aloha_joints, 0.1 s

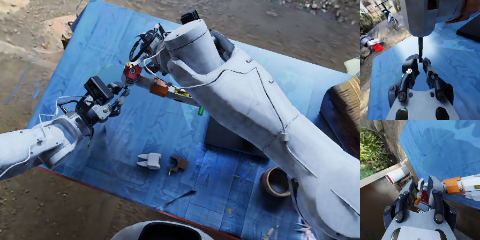R joints 14 -89 -12 -54 106 45 -4, 588 127 226, 39 50 -77, -52 -57 -63, 35. L joints 9 -33 28 -94 21 16 25, 533 201 103, 82 -52 -25, -57 -78 -25, 9. Camera 232 -15 857, 30 5 -95, 17 -98 0
[0.158, -0.584, 0.480, -1.640, 0.365, 0.284, 0.440, 0.08, 0.252, -1.548, -0.211, -0.943, 1.858, 0.793, -0.068, 0.29]

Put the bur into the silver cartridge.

[0.143, -0.573, 0.478, -1.663, 0.370, 0.292, 0.427, 0.00, 0.252, -1.548, -0.211, -0.943, 1.858, 0.793, -0.068, 0.28]
